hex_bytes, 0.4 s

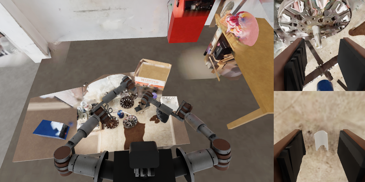R 11 1311 485, -8 100 5, 88 5 47, 34. L -90 1171 640, 7 99 15, 85 2 -53, 30. Camera 1336, -2 88 48, 100 2 0

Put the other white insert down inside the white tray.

80380C8427FC7EF805AF3800800800800800800968
